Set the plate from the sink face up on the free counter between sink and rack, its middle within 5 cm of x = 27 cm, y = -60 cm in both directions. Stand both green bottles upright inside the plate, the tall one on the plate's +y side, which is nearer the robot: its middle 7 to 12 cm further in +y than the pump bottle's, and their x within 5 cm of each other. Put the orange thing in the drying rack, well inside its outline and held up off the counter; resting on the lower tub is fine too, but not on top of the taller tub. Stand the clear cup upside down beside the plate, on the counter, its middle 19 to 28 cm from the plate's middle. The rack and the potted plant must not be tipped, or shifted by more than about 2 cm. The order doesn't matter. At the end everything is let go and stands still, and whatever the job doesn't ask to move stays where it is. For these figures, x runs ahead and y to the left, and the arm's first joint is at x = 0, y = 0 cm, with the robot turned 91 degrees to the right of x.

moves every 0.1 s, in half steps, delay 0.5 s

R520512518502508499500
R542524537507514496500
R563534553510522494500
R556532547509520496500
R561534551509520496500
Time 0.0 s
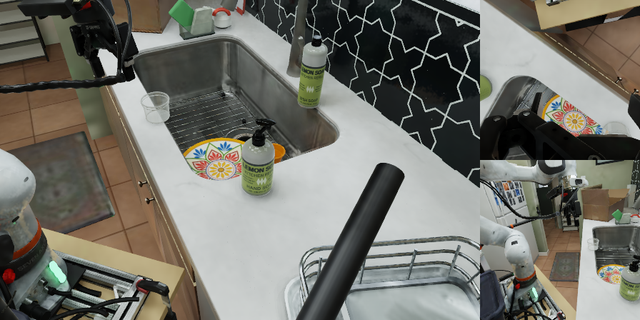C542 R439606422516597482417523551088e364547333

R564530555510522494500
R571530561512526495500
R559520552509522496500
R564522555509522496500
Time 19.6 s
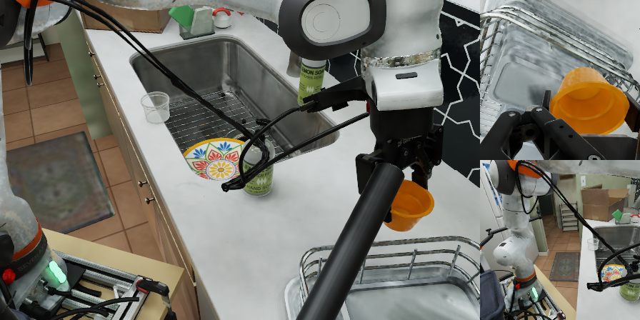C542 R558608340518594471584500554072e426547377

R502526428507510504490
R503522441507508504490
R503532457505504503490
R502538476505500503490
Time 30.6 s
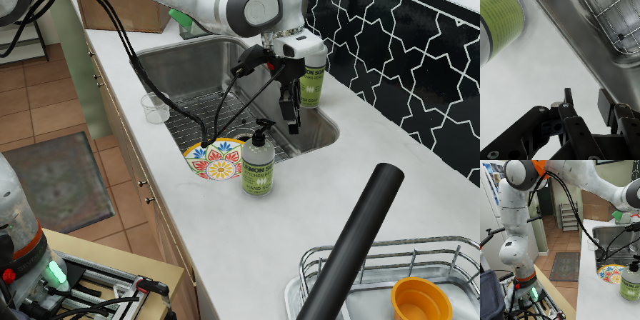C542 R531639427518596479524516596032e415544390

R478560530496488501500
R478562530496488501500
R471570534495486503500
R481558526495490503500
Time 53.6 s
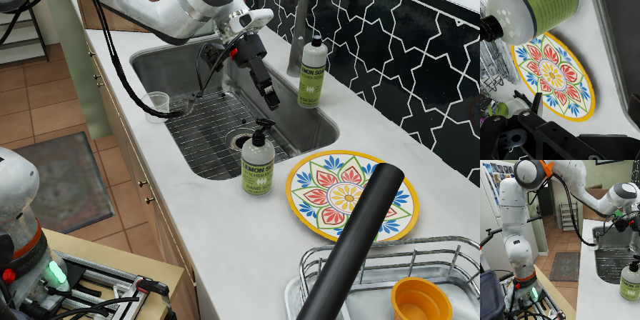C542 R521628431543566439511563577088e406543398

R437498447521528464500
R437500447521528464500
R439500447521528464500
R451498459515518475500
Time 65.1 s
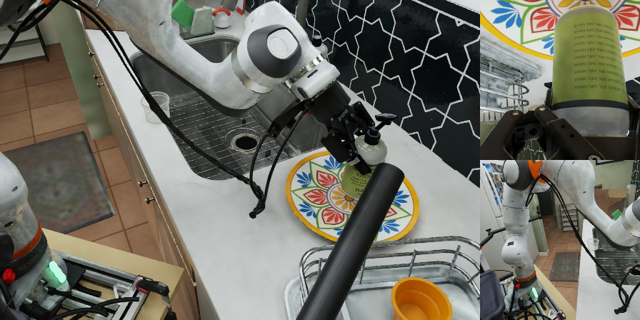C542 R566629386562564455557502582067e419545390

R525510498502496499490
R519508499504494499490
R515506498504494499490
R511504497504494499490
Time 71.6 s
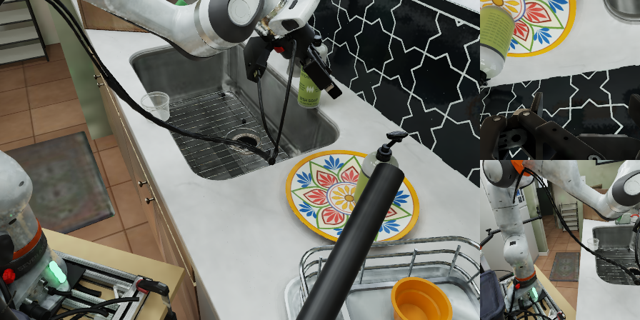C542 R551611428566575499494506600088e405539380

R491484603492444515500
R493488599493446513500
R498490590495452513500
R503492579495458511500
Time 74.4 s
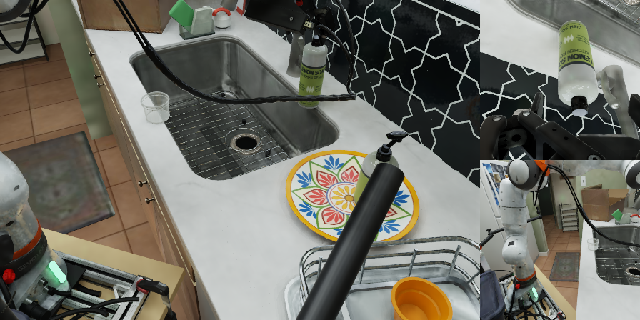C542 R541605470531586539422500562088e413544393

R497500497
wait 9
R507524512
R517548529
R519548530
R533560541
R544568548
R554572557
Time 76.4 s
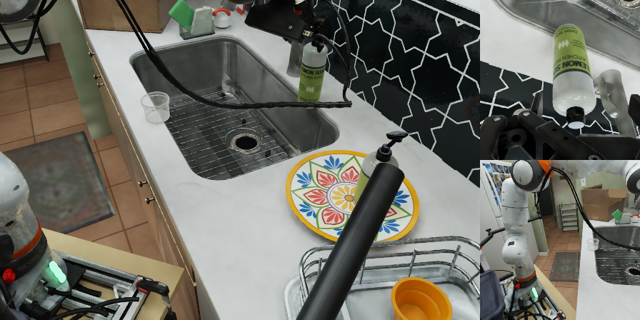C542 R541611473529587539422498562088e415546395

R542514529
R535506523
R532504520
R528504519
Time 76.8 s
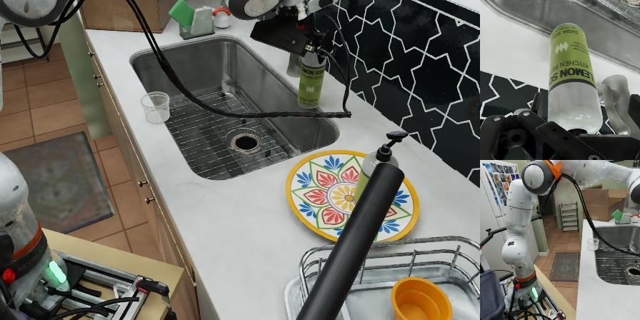C542 R544622479529587539422498563088e420550401

R527504517
R525504517
R525504517
R525504517499498496460
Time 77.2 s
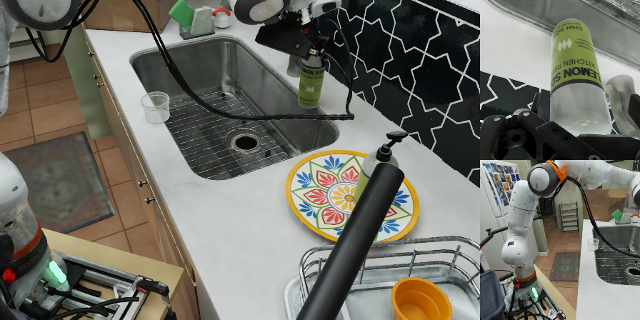C542 R547624481530587539422499563088e422552403

R523504514499498496460
R518504511499498498460
R511502507500500498460
R503500503500500500460
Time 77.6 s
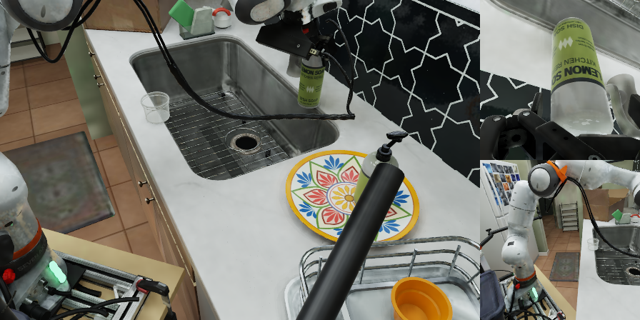C542 R547624481530587539422499563088e422553403

R498500500500500500460
R496500499500500500460
R497500497500500500460
R497500497
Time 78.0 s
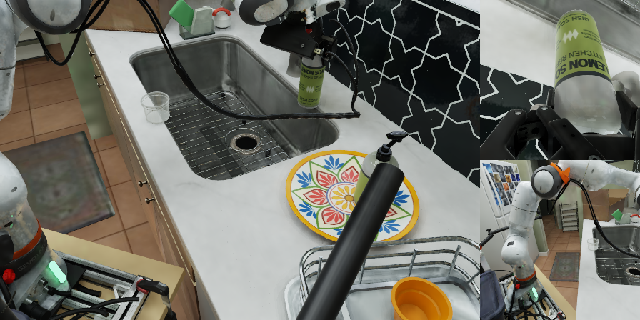C542 R550625483531587539422500562063e424555405

R497500497
R497500497
R497500497
R497452497
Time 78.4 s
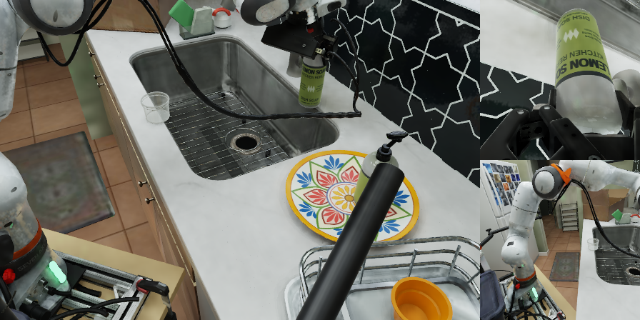C542 R551625484531587539422500562061e425555405

R497404497
R497406497
R493420494
R492450490
R493474488495504503490
R496486491495504503490
R497492495
R498494500
R498496501
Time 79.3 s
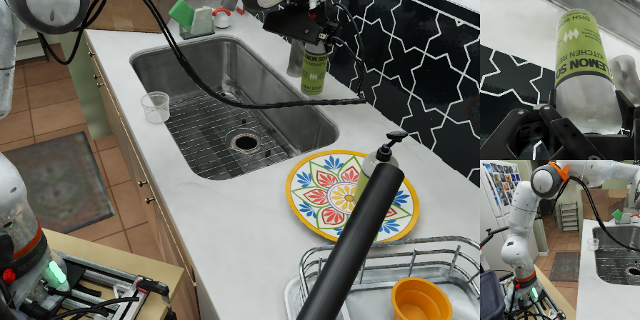C542 R551615485532586541421500561061e424554404

hold
hold
hold
hold
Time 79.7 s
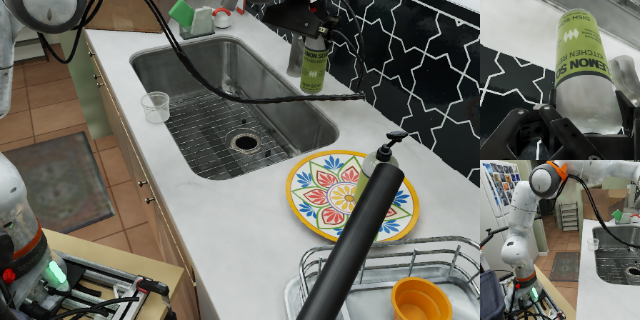C542 R551613483531587539422500562061e424554403

hold
hold
R500498469502514500490
R501496438502528500490
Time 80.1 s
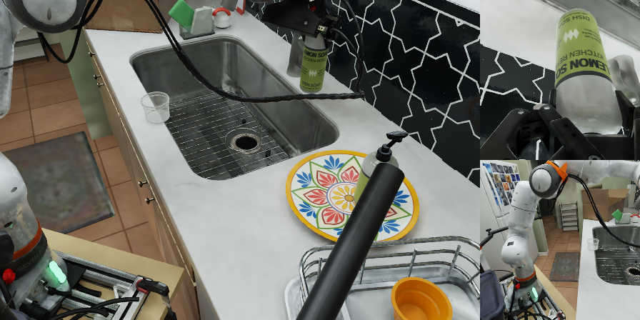C542 R550613484531587538422501562061e424554404

R498496435500530500490
R493496422502536499490
R488498417503540497490
R487500431503534497490
R484502424503536497490
R485500420505538497490
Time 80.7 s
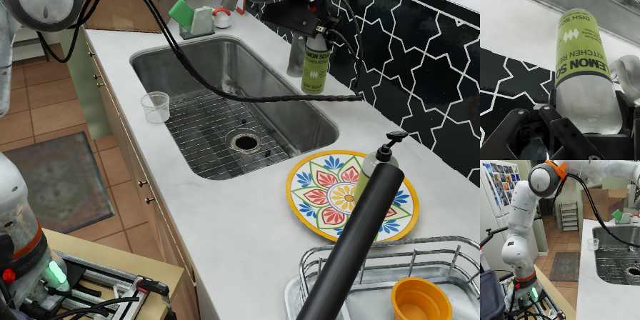C542 R552612479533587535427500568061e423553403

R486502433505532497490
R486502426505534497490
R485502422505538497490
R488502435503532497490
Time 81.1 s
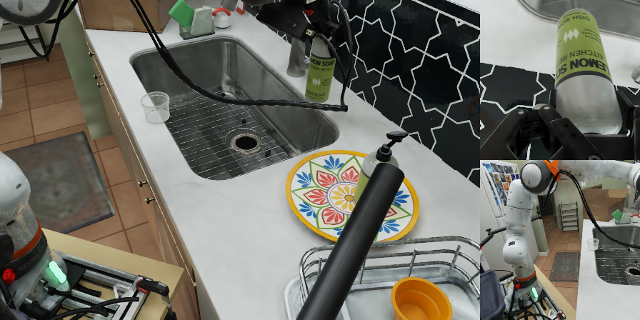C542 R552611468539588527441501581061e419549399

R486502433505534497490
R488500427505536495490
R489502439505530495490
R488502435505532495490
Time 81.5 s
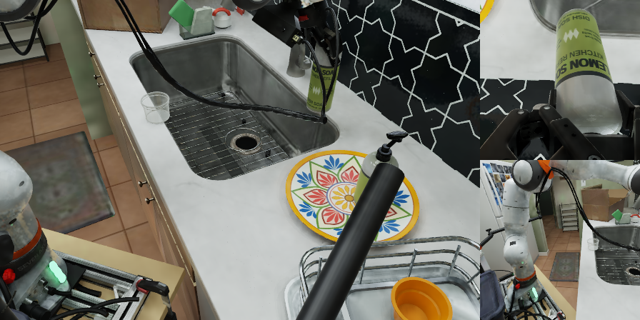C542 R552611456544588519458501591061e415545395

R487504431505536495490
R488502443505530495490
R487504437505532497490
R487504431505536497490
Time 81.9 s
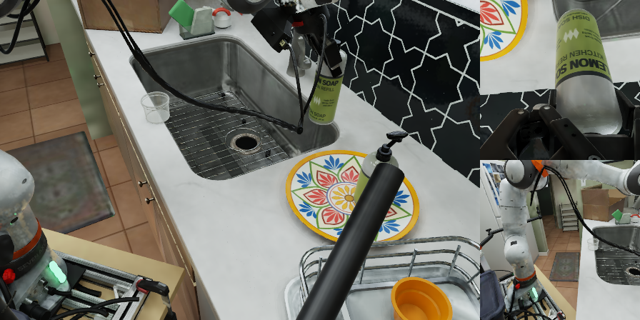C542 R552610443547588509477502597061e412543391

R486504443502530499490
R483506436502532500490
R482506432502534500490
R483506444502528500490
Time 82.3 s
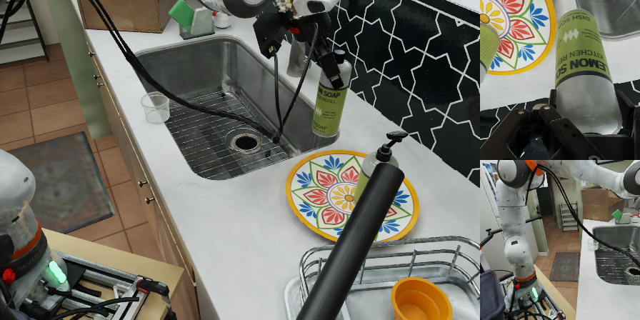C542 R552610432549587500496502600061e410541388

R485508438502524500490
R486512433504522501490
R485514428502520500490
R486512443502514500490
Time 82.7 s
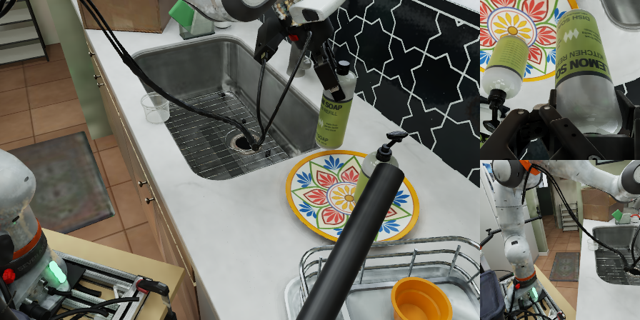C542 R552611420549586491515501599061e409540385

R487518455
R486522466
R488524472
R491522477502494499490
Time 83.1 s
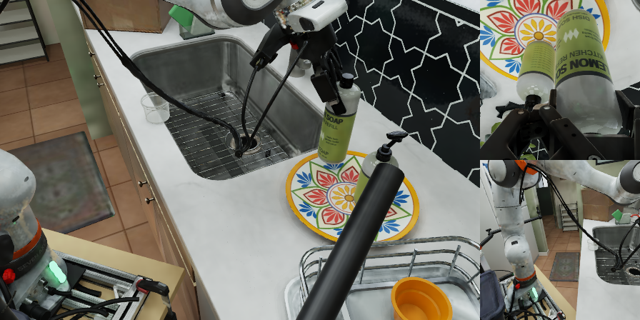C542 R552612409548586484531501595061e408540383

R496518484503494497490
R499514489503492497490
R498510493503492497490
R500508494503492497490
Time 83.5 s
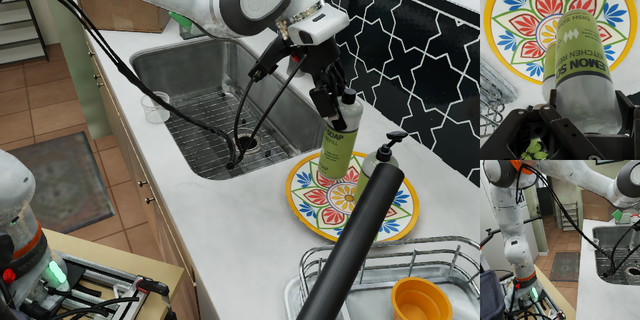C542 R551614400545587480537502593061e407539380

R500508494503490497490
R500508494503490497490
R500506500503490497490
R499504504501490496490
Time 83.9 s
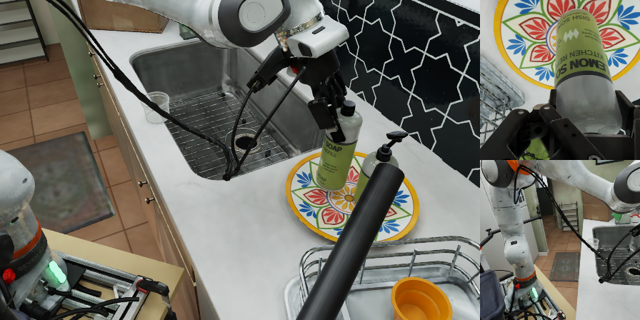C542 R550617395545587480538502592061e407539379

R500500508501490496490
R499498510501490496490
R499498510503490497490
R499498510503490497490
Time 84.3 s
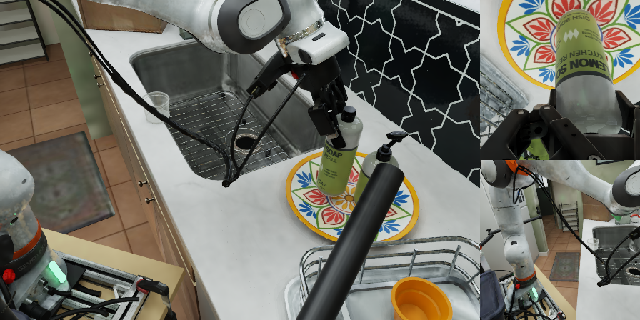C542 R550618393545587480539502592061e407539379

R498500510502490499490
R499500506500494498490
R499500504
hold
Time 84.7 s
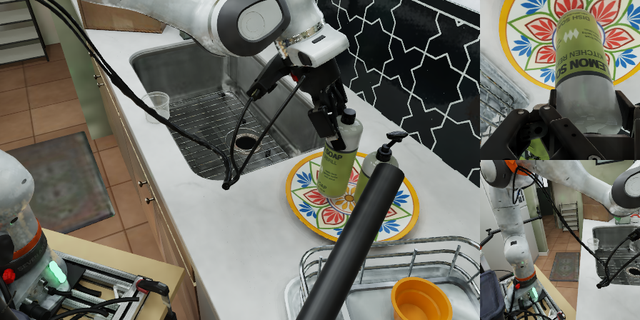C542 R550619392545587479539502592061e407539378

hold
hold
hold
R502508500
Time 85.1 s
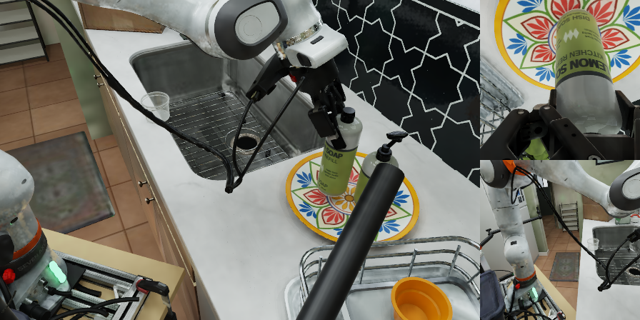C542 R550619393547587482535500594060e406539377

R502514500
R502516500
R502520499
R504520499
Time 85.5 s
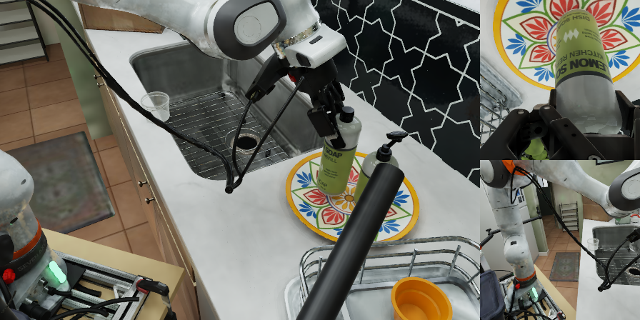C542 R550619394547586483535500594061e406538377

R505520497
R507518498
R507516498
R509512498
R508510500498502500528
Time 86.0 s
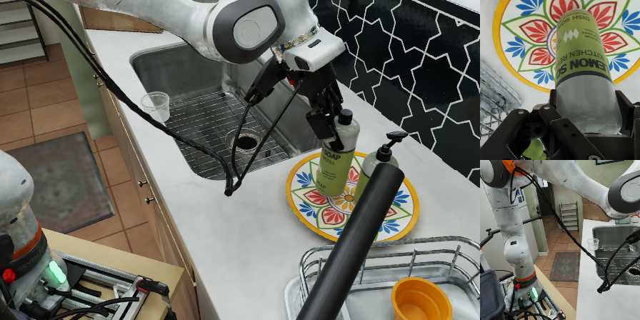C542 R549620394547587483534500594060e406538377

R511508499498502500528
R511506499498502500528
R507508498498504501520
R505510497498504501510
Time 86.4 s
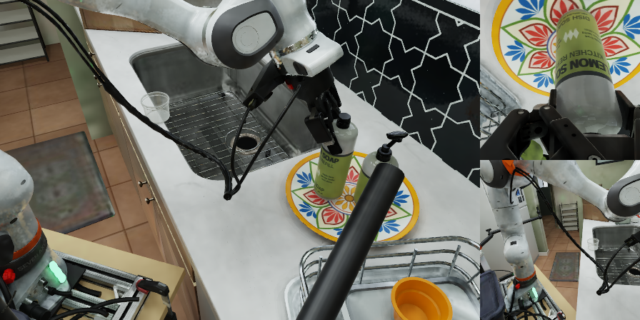C542 R549622394547587483534500594060e406538377

R505510497
R505510497
R504506499
R504502499
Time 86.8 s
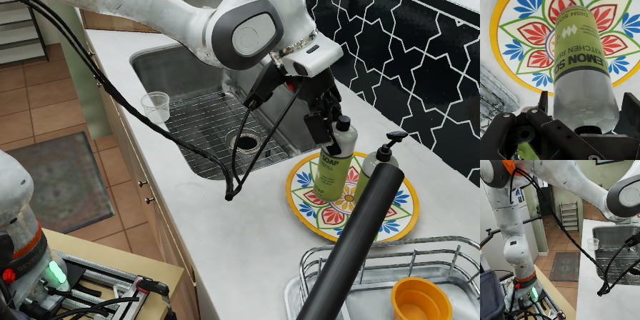C542 R549622394548586484533499594083e406538377

hold
hold
hold
hold
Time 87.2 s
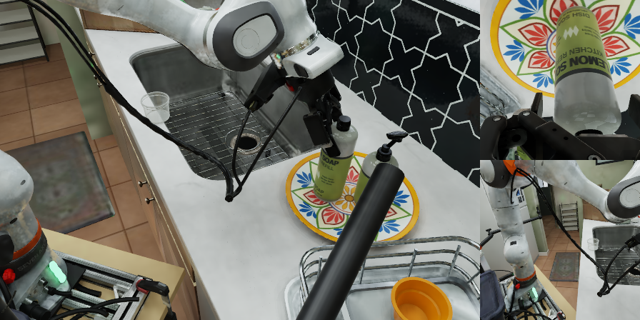C542 R549623394547586483534500594088e407539378

R496500499
R496502499
R496500501
hold
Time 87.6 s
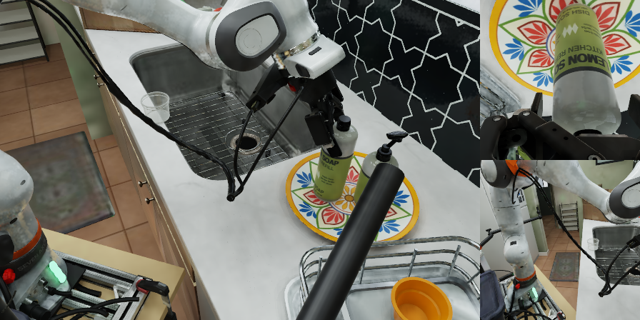C542 R550623394548586482535500594088e407539379

hold
hold
R479466509
R461432515
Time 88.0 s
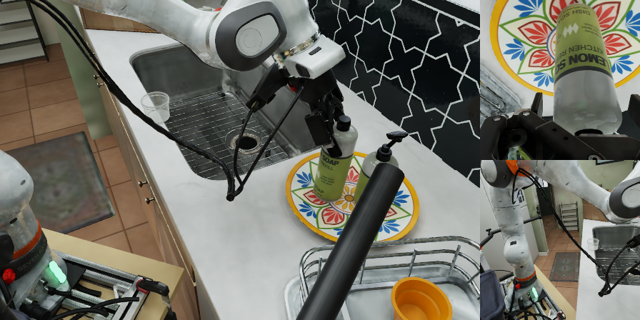C542 R550623394547586482535501594088e407539379

R445400523
R432382524
R422398530496490499500
R416420532488484499500
R427450529486484499500
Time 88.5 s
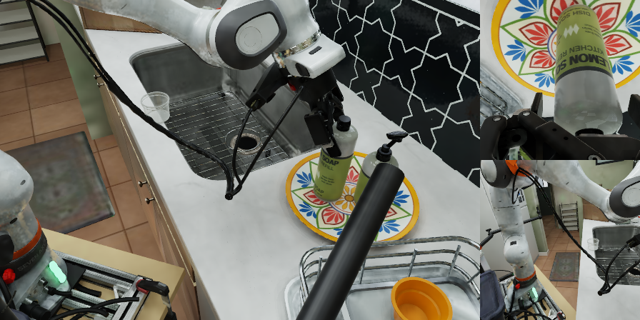C542 R550622394547587482536501593088e407539378

R425482537480478497500
R419508542474472498500
R431518536478474498500
R426520541476470498500
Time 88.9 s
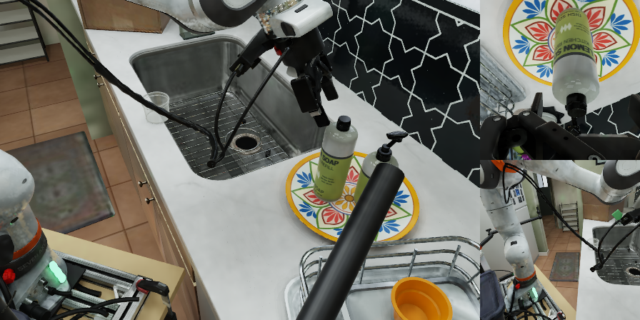C542 R542607398546587481534502594088e400537369

R421518542474468498500
R432514532476472496500
R427514537474468498500
R422514540472466497500
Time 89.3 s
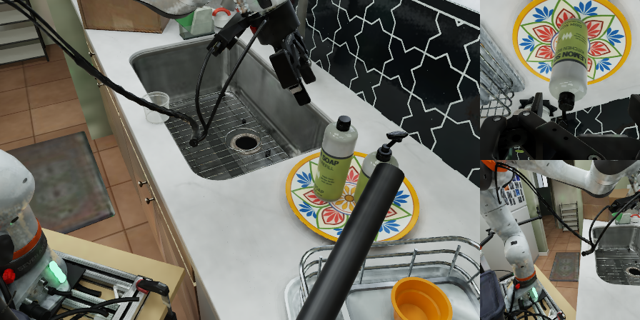C542 R532602403548585477524512596088e394536363

R434512533476470498500
R429512538474466498500
R424512539469464498500
R434512531474468498500
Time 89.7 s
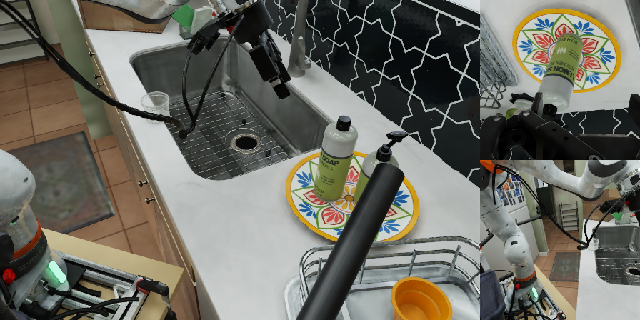C542 R524604409551582474514523596088e391536361

R429512536472466497500
R427514537469462498500
R437512529474466498500
R432512534472466497500
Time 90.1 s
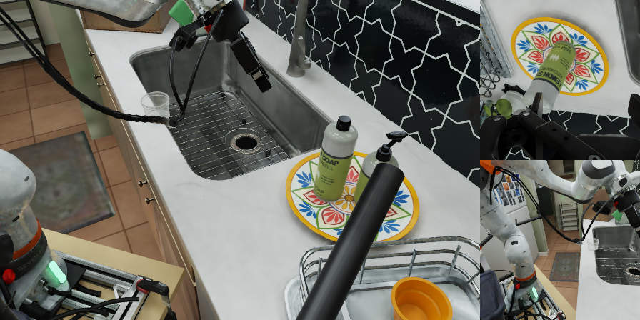C542 R514606416555578470500536593088e387536358

R429512538468462498500
R438510532472468497500
R435510537472466497500
R431510538468462496500
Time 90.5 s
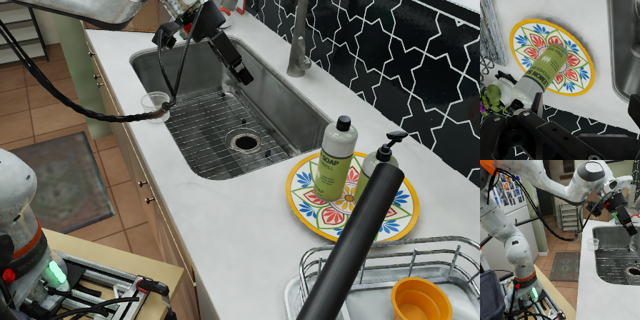C542 R505607422559575468489546588088e385536357

R443508531472466497500
R435510535472466497500
R432510539469464498500
R443508531472468497500
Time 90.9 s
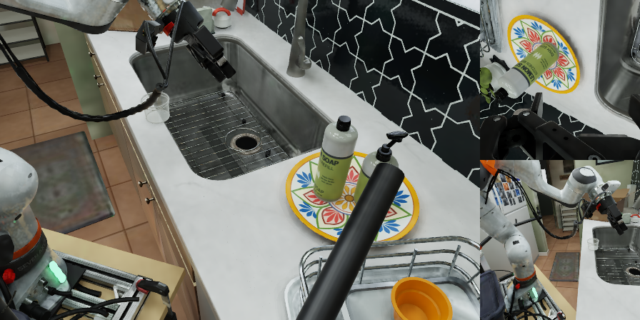C542 R495609429563570467476558578088e383536356

R437510536470464497500
R434510539468462496500
R447508532472468497500
R442510535470466497500
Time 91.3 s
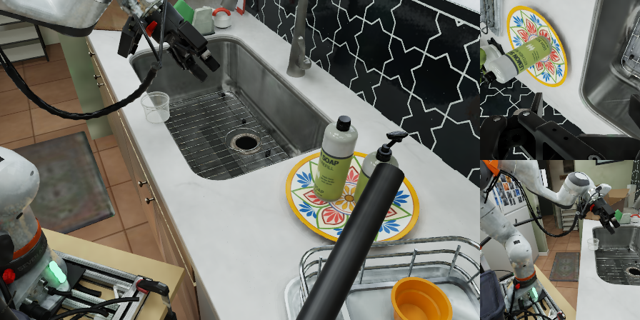C542 R487610434567566467467566567088e382537356

R436512540466462496500
R453512531472468497500
R450516533468468496500
R450518535462466495500
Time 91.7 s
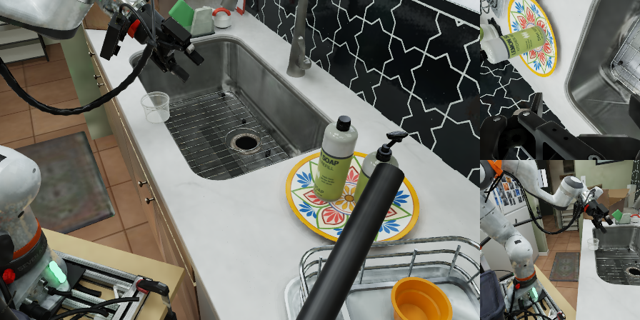C542 R476612441572562469457575550088e382536356

R447522538456462495500
R445526540452460494500
R450530535450462496500
R455530530450462496500
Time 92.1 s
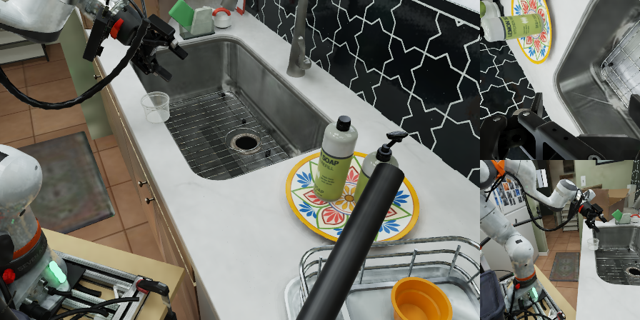C542 R467613447576558472451581533088e381536357

R463530526448464495500
R466530522448464493500
R468532521448466493500
R468532521448466493500
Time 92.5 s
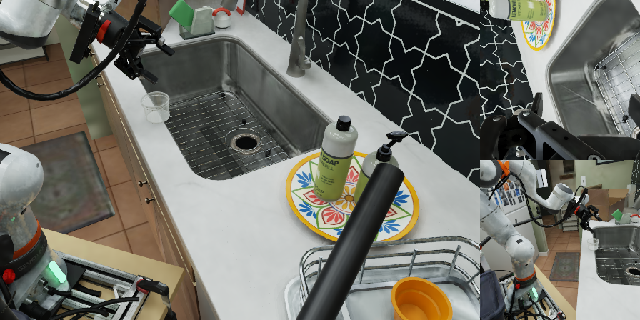C542 R458616451581552473448585509088e381536360

R467532523448466493500
R467532523446466493500
R467532523446466493500
R466532522448466493500
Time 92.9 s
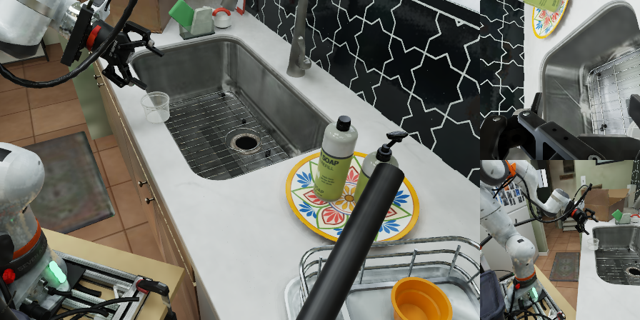C542 R452620455585545474449584481088e382535365

R466532522448464495500
R466532522448464495500
R466530520448464495500
R466530520448466493500
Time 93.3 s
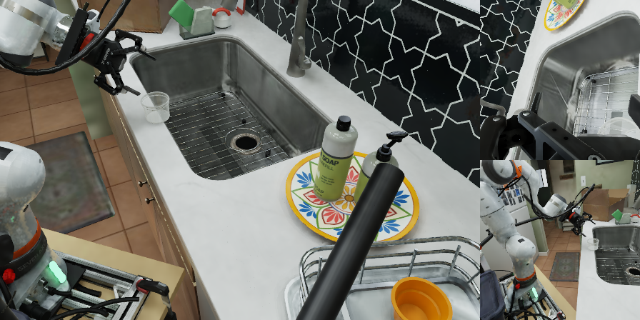C542 R447623457589539475454578457088e382535371

R466530520448466493500
R466532522448466493500
R466534522448464493500
R464534522448464493500
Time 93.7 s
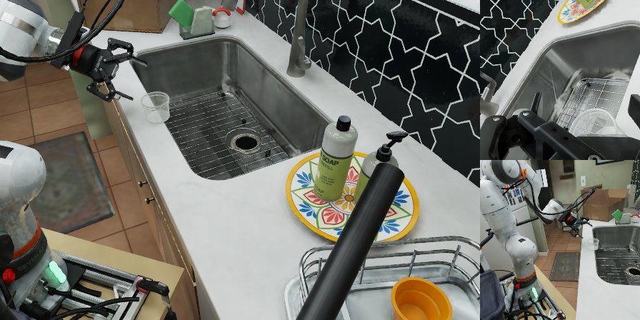C542 R441628459593531480464562430088e382536377

R475524516462472495500
R475522516464476495500
R480518515466476496500
R480518515468476496500
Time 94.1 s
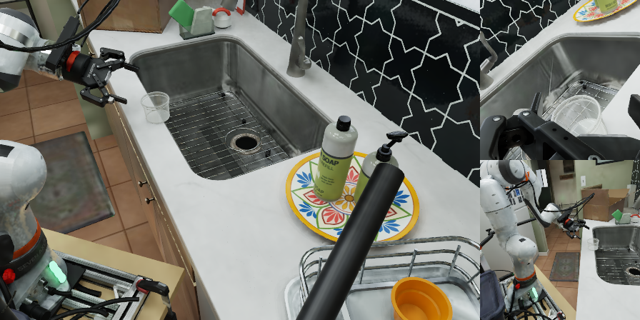C542 R436632462596526486476543413088e381536381

R484516513476480496500
R485516511480482497500
R485516511480482497500
R483516512478480497500
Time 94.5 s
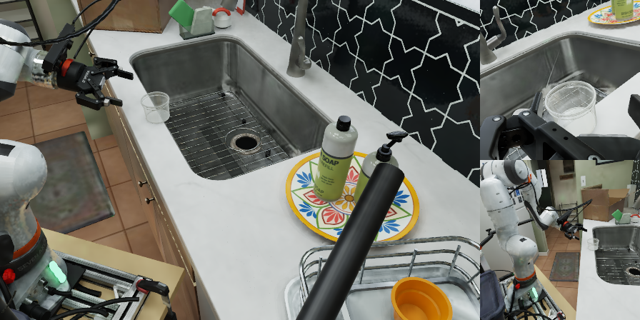C542 R432636463597523492486527405088e380537385

R483516512478480497500
R483518512478480497500
R487514509482484498500
R492512508488486497500
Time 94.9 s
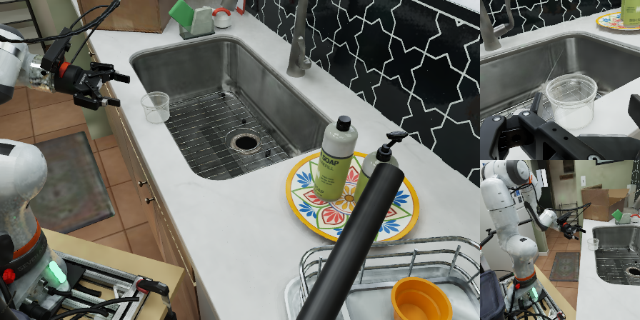C542 R430638465598521495492513401088e380537386

R494508507492488498500
R497506505496490499500
R497506505496490499500
R497506505496490499500
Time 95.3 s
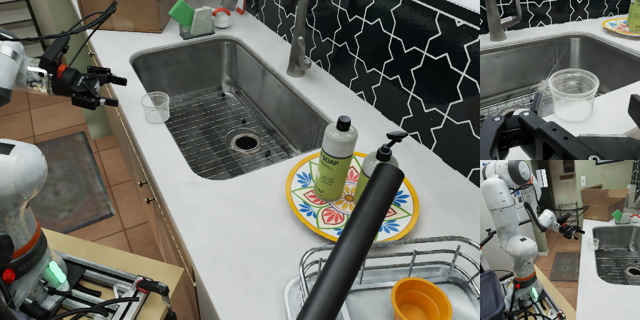C542 R428639466598520499498504400088e380537388

R497506503498492500500
R497506503498494500500
R497506503
R499504504
